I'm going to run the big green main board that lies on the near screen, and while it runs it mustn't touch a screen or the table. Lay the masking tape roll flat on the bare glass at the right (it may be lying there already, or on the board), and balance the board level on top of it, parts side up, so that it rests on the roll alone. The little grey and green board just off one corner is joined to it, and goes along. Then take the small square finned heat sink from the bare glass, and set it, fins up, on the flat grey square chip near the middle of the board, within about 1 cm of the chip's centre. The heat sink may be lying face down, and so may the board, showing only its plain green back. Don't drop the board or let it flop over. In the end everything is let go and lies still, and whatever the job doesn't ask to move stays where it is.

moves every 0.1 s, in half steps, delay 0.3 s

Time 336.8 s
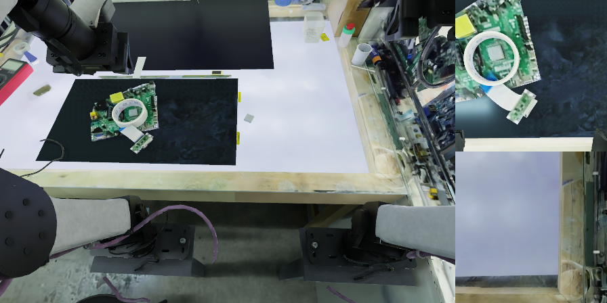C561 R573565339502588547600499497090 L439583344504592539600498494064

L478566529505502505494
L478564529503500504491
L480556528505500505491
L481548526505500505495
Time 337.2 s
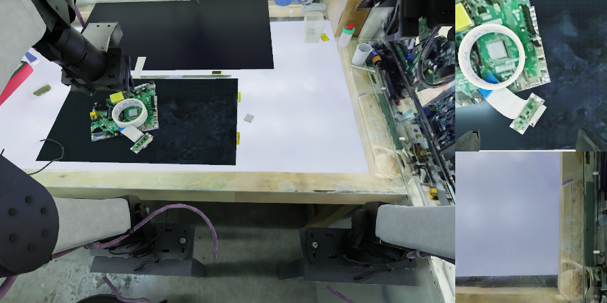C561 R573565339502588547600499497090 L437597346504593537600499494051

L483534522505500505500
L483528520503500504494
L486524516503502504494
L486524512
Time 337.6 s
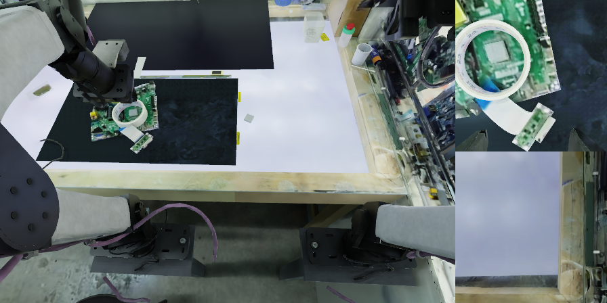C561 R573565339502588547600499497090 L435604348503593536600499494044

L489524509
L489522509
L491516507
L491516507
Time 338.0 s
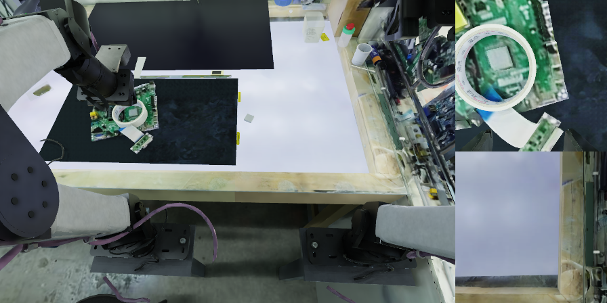C561 R573565339502588547600499497090 L434607349502593537600500493039

L491518507500500502500
L491518505
L492514503
L492508503
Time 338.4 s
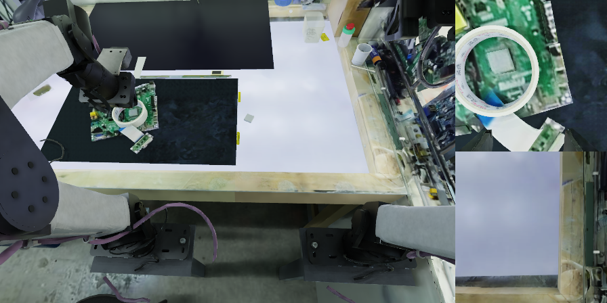C561 R573565339502588547600499497090 L434610350502593538600501493039

L492506501
L494506501
L494506499
L494506499
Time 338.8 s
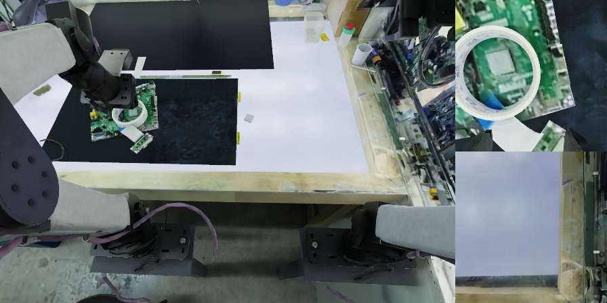C561 R573565339502588547600499497090 L434610350502593538600501493039

L494508499
L494506499
L494506499
L494506499
L494506499
L494506499
L494506499
L496506499
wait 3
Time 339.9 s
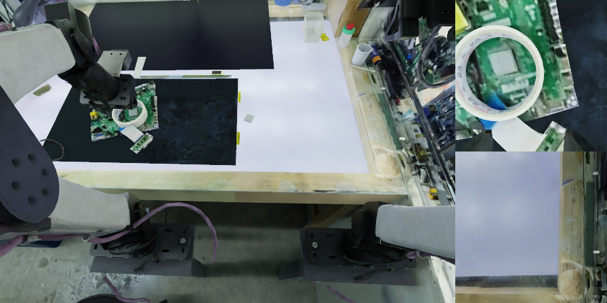C561 R573565339502588547600499497090 L433611350501593537600501493039

hold
L502506502
L501510506
L504520513498500498500
L505528521496500497500
L509540527497500496494
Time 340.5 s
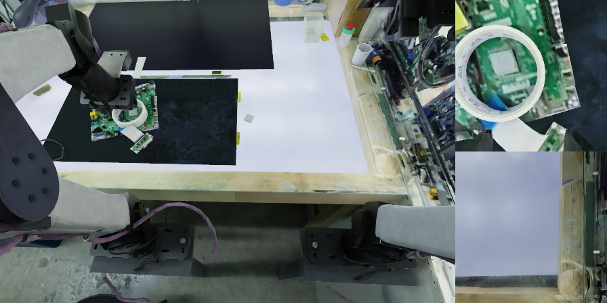C561 R573565339502588547600499497090 L433612350501593537600501493039

L510546532499498496494
L512546534501498496495
L512542532
L510532530
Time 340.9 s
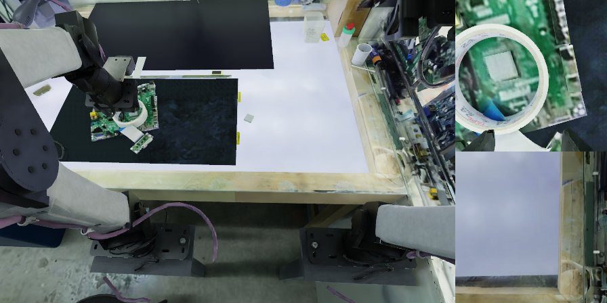C561 R573565339502588547600499497090 L433620353503594533600500493033

L509526523
L507522521
L506520515503498496500
L506518513
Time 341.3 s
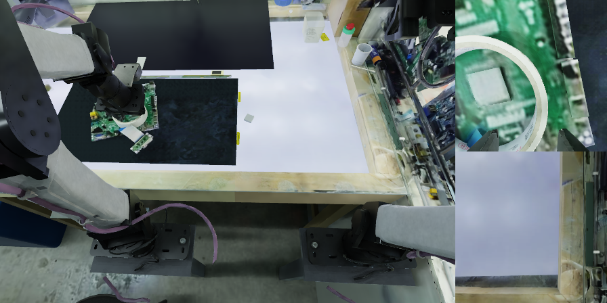C561 R573565339502588547600499497090 L434626356503594533600499493032

L507516509
L507514507
L509514505
L509512505
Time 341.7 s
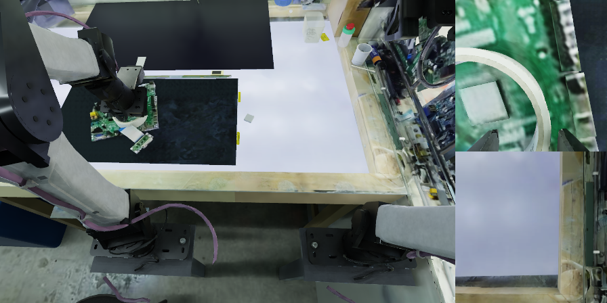C561 R573565339502588547600499497090 L433629358503594533600499493032

L510510503
L510506503
L510504503
L510502503
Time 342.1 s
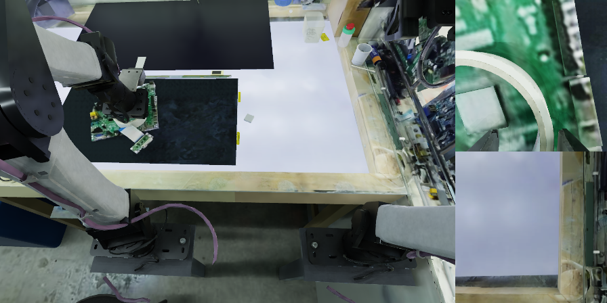C561 R573565339502588547600499497090 L433631358503594533600499493032

L510502501
L510502501
L510502501
L510502501
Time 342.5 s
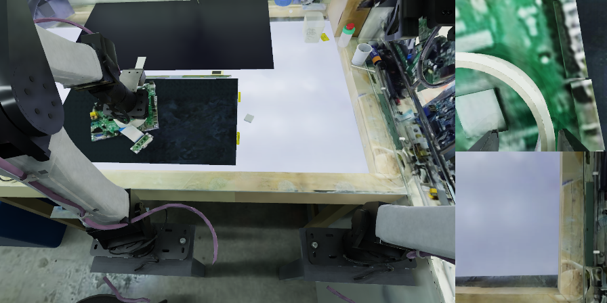C561 R573565339502588547600499497090 L433631358503594534600499493032

L510502501
L510502501
L508500501
L508498501
L504498501
L504498501
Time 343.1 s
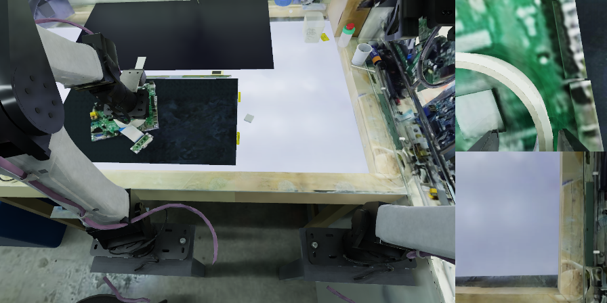C561 R573565339502588547600499497090 L434632358503594534600499494032

L504498501
L504498501
hold
hold
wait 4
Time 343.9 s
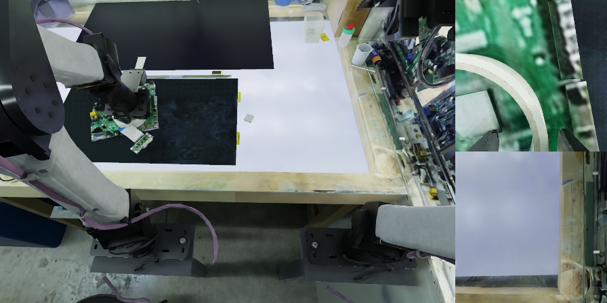C561 R573565339502588547600499497090 L434632358504594534600498494032

hold
L500498500500500500469
L500498500500500500469
L500500500500500500488
L492500497499498504492
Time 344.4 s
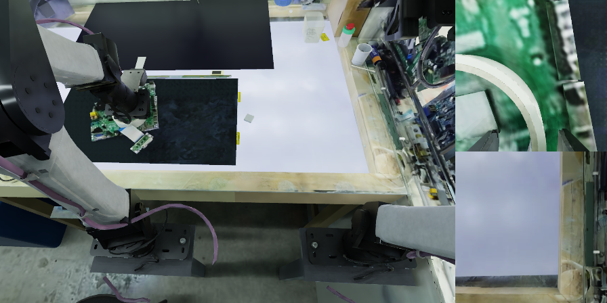C561 R573565339502588547600499497090 L435631358505594534600497493011

L492500499499498504492
L492500499499498504492
L492500499
L492500499
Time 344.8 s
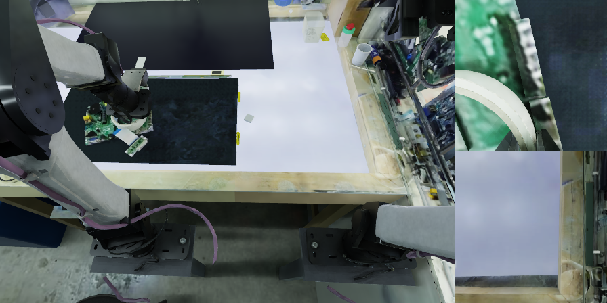C561 R573565339502588547600499497090 L435631358506594534600497493009

L494500499
L494500499
L496500499
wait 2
L498492500
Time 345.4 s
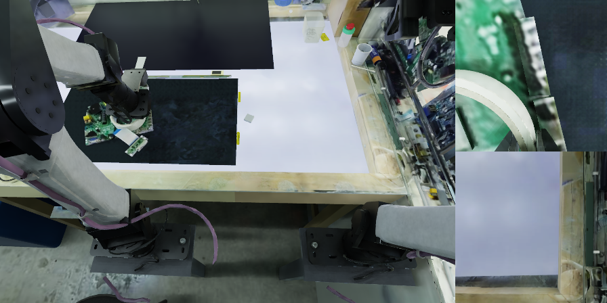C561 R573565339502588547600499497090 L435632358505594534600498494009

L498484500
L500468500
L501448506
L514428518504506501492
L527416528506510501492
L554420533506518501492
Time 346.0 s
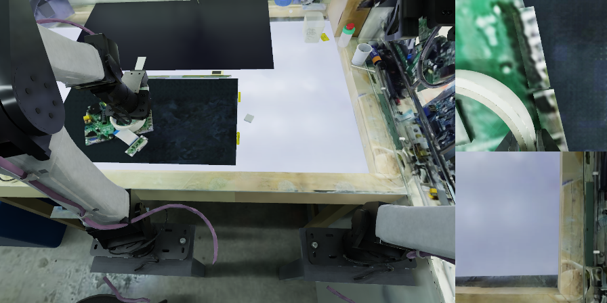C561 R573565339502588547600499497090 L435631357505595531600497494009

L573428532502524500492
L583446529500526500492
L583458529500524500492
L579474526498524500492
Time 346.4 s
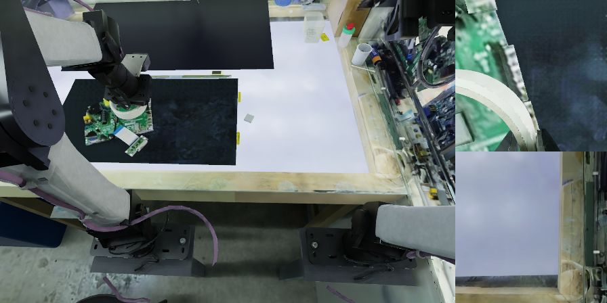C561 R573565339502588547600499497090 L442620362507594533599498485009

L580488523496522499492
L582494523496522499492
L586492523498524500492
L562490520500516500492
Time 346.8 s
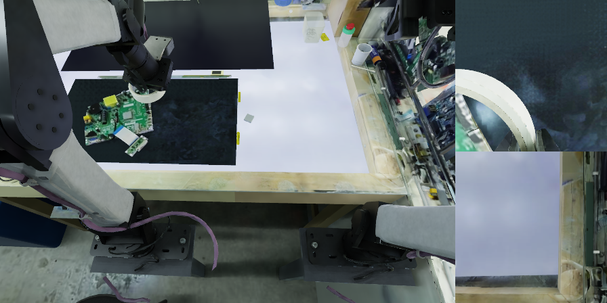C561 R573565339502588547600499497090 L456614367512594532596498471009

L562490516500516500492
L567492513500518500492
L581492515500522502492
L569492513500518500492
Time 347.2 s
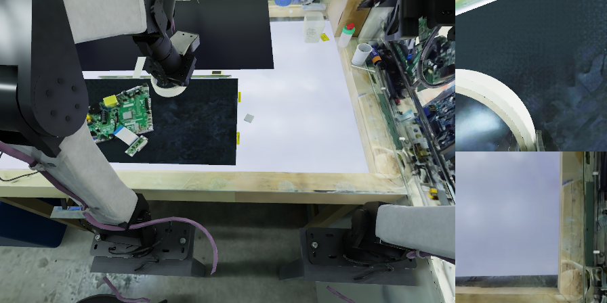C561 R573565339502588547600499497090 L468614369516594529592497460009

L567492509500516500492
L570492505500516500492
L582494505500520500492
L568494503500518500492
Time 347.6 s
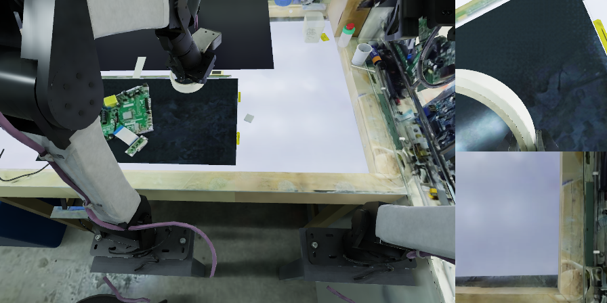C561 R573565339502588547600499497090 L480613370518594527586498450009

L569496499500516500492
L571496495500516500492
L583496495500520500492
L569496495500516500492
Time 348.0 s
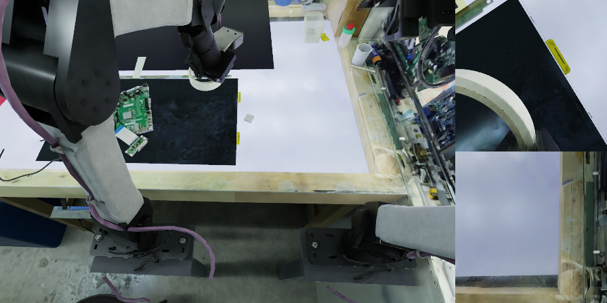C561 R573565339502588547600499497090 L491613370521595525581498441009

L568496491500516500492
L568496487500516500492
L581496484500520500492
L568498487500516500492
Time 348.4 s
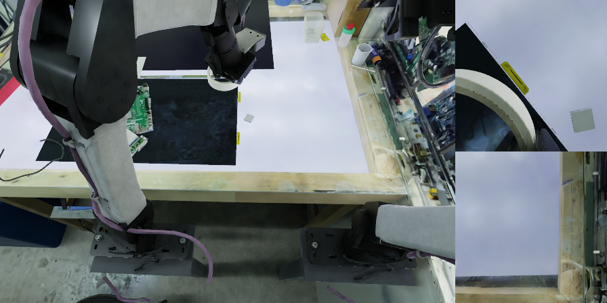C561 R573565339502588547600499497090 L504613368523595522574498433009

L567500481500516500492
L567500479500516500492
L578500476500518500492
L565498480500516500492
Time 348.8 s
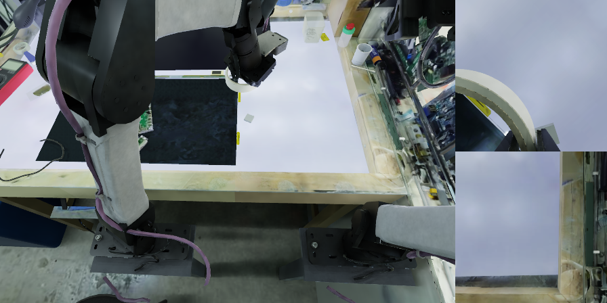C561 R573565339502588547600499497090 L515613364525595520567498426009

L566500474500516500492
L564500470500516500492
L575500465500518500492
L562502472500514500492
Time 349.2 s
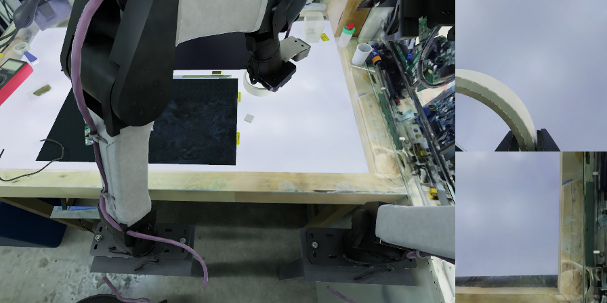C561 R573565339502588547600499497090 L526613359527595517559498419009

L563504468500514500492
L561506466500514500492
L570506461500518500492
L554504471500514500492
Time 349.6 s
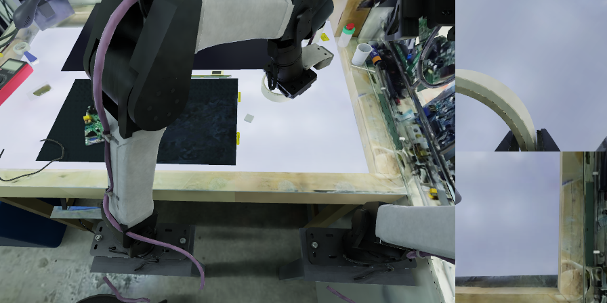C561 R573565339502588547600499497090 L536613354528595515552498415009

L555512467500514500492
L551520466500512500492
L548522470500512500492
L546528474500510500492
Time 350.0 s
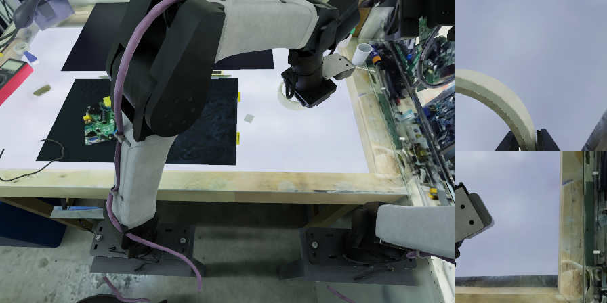C561 R573565339502588547600499497090 L545615347529595512544498410009

L543528481503510496492
L539524491503506494492
L531518498503504494492
L522522499
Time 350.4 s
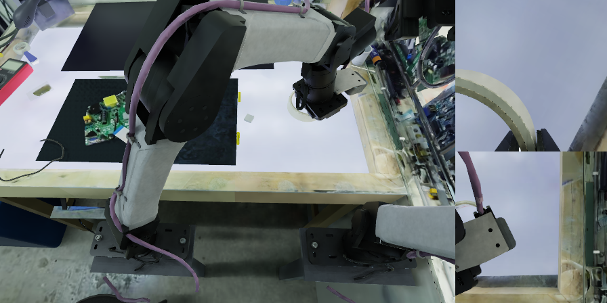C561 R573565339502588547600499497090 L550619341528596509539498408009

L516526498
L514528498
L513532496
L510530497500502500492
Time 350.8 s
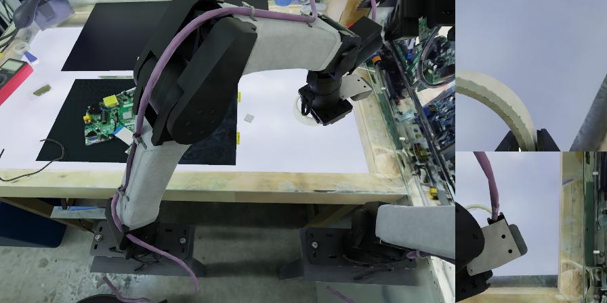C561 R573565339502588547600499497090 L553621341530595510538498407009

L508530499
L506530499
L504528499
L504524499
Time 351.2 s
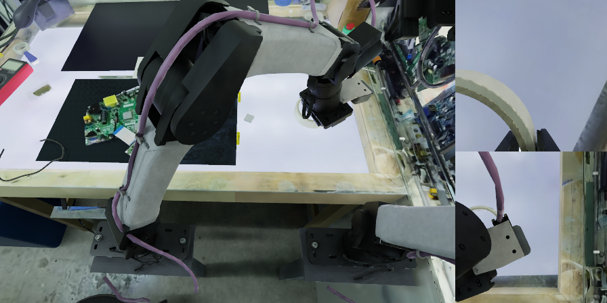C561 R573565339502588547600499497090 L553623341530595510538498407009

L506518499
L506514499
L506514499
L504514499
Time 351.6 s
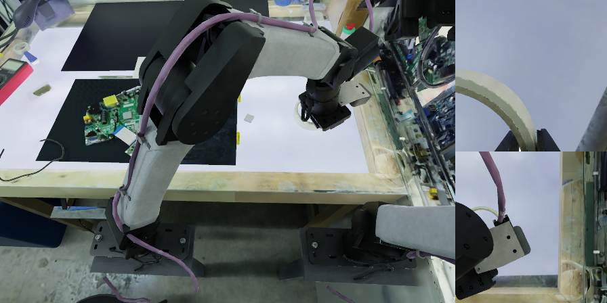C561 R573565339502588547600499497090 L553625341530595510538498407009

L504516499
L504514499
L504514499
L504514499
L504514499
L504514499
L504516499
L504516499
L504514499
L504510497
L503508496
L503508496
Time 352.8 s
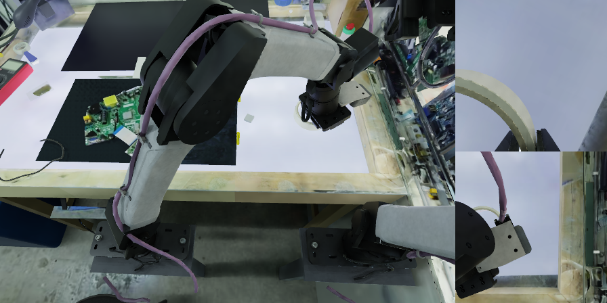C561 R573565339502588547600499497090 L554625341530595510538498407009

L502508498
L502508498
L502508498
L502508498
L502508498
L502508498
L502508498
L502506498
L500502500
hold
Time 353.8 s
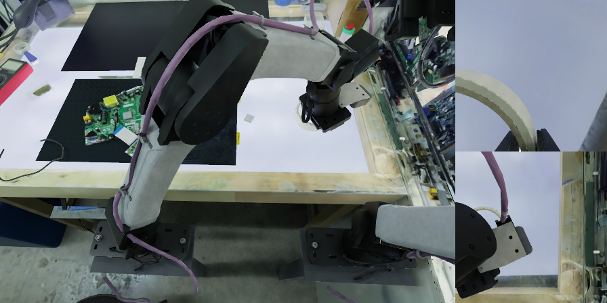C561 R573565339502588547600499497090 L554626341530595510537498407009

hold
L500502500
L500506500
L500512500
L500516500
L500516500
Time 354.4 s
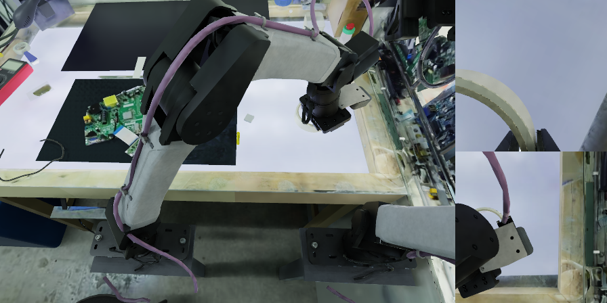C561 R573565339502588547600499497090 L554627341530595510537498407009

L500516502
L500516502
L502514502
L502514502
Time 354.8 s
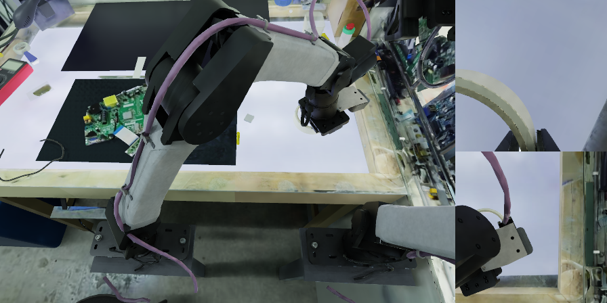C561 R573565339502588547600499497090 L554629340530595510537498407009

L502516502
L500514502
L500516502
L502516502
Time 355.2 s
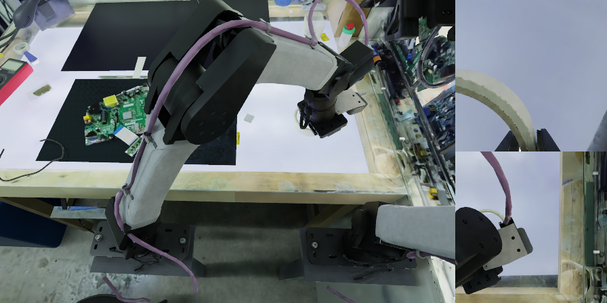C561 R573565339502588547600499497090 L554632340530595510537498407009

L502514502
L500500500
hold
hold
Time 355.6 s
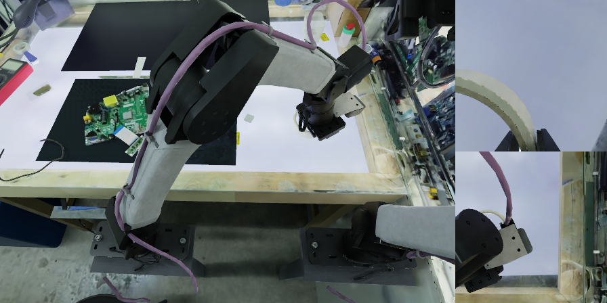C561 R573565339502588547600499497090 L554633340530595510537498407009

hold
L500500500500500500504
hold
hold
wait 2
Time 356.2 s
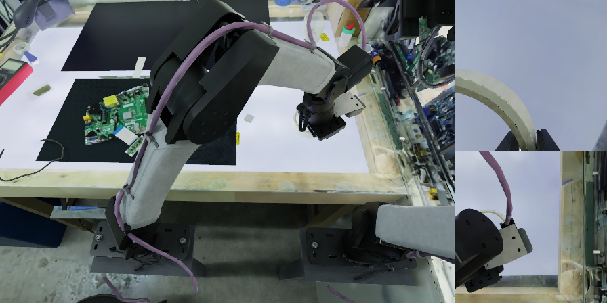C561 R573565339502588547600499497090 L554633340530595510537498407009

L500500500500500500514
hold
L500500500500500500496
L500500500500500500488
L500500500500500500494
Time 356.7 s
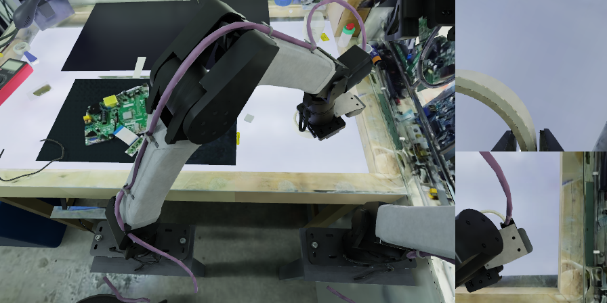C561 R573565339502588547600499497090 L554633340530595510537498407022

hold
hold
hold
L500498500500500500508
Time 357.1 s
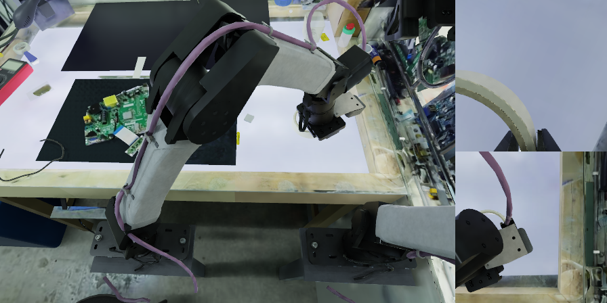C561 R573565339502588547600499497090 L554633340530595510537498407010

L500496500500500500508
L500484500500500500513
L500470500500500500509
L498446502500498500509
L499422504500498500505
L494400515500490498500
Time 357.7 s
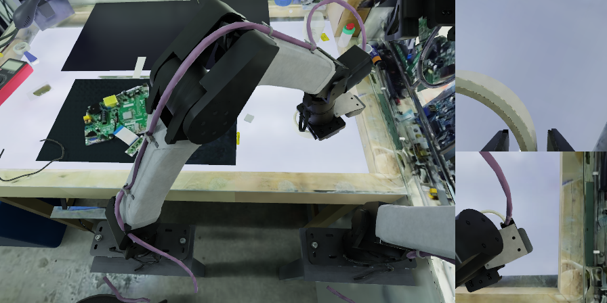C561 R573565339502588547600499497090 L553634340529595509537498407026

L486386526500484498500
L465392540498472498500
L449400554498460500500
L424422569496446501500
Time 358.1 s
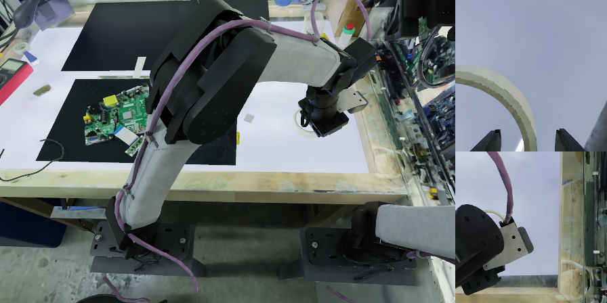C561 R573565339502588547600499497090 L554626341528596508540497408029

L413440577494436501500
L405454578494430501505
L403456580496426501505
L401456578498426500505
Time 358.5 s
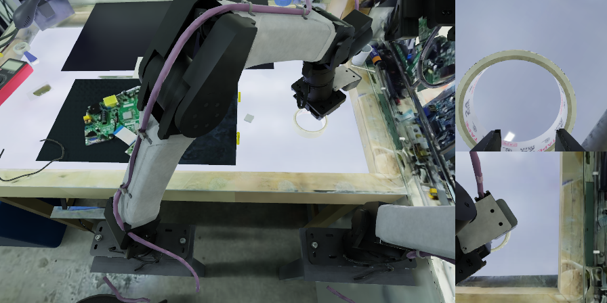C561 R573565339502588547600499497090 L545621350524597511558495418029

L401456576498424500500
L398458571498424500500
L394458567500422500500
L391462560500422502500
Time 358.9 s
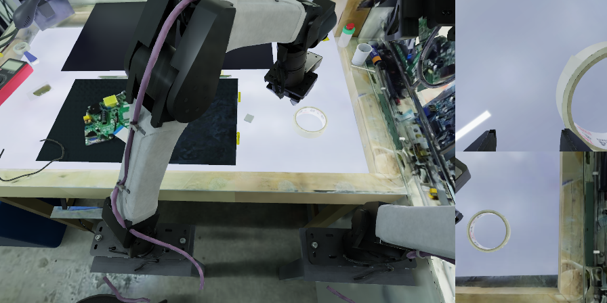C561 R573565339502588547600499497090 L528622363515598514586495449036

L390464556500422502500
L386462552502424502505
L385464548502424502505
L382464541501422504500
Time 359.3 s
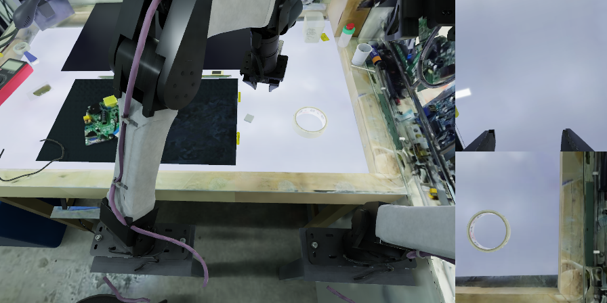C561 R573565339502588547600499497090 L514621371508599515598496480036

L380464537501422504500
L381464533503422506500
L380466527503422506500
L377470518503422506505
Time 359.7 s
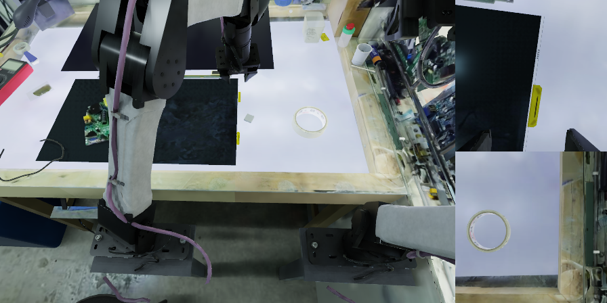C561 R573565339502588547600499497090 L496621379500599515598497517040

L375472512501422508505
L374472508501422508500
L372472504501422510500
L374476496503424510500
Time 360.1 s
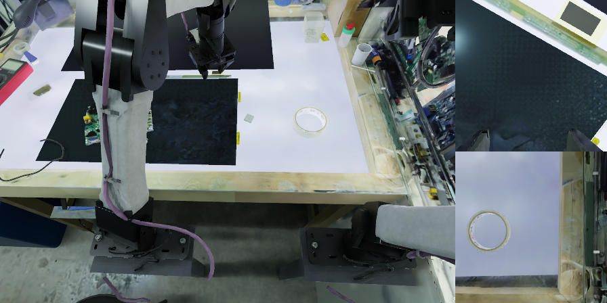C561 R573565339502588547600499497090 L479620383492599514585499553045

L374480490500424512500
L375482482500424512505
L374482476498422512505
L375482470500422512505
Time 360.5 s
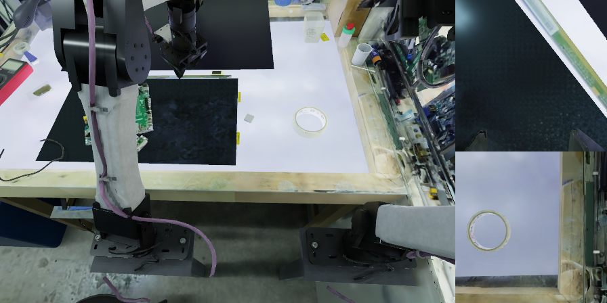C561 R573565339502588547600499497090 L460619385485598511560500580045

L375482466500422514500
L378484460498424516500
L381484454498424516500
L389486451498428516500
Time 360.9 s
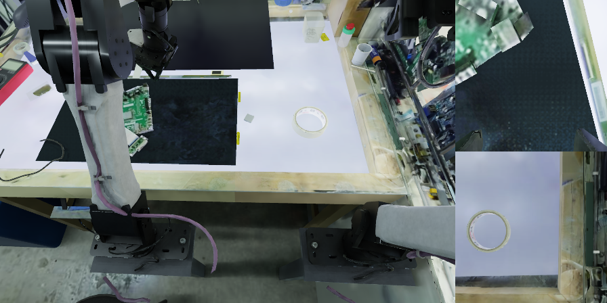C561 R573565339502588547600499497090 L442618383478597505525500597051

L397486452498432516500
L415488455496442514500
L429488458494450511500
L448488465495462509500
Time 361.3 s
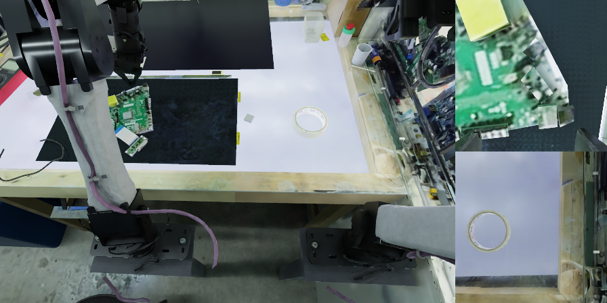C561 R573565339502588547600499497090 L425618378473596498489499599051

L459488471493472509500
L475488475493482507500
L483488478491490505500
L486488480491494505500
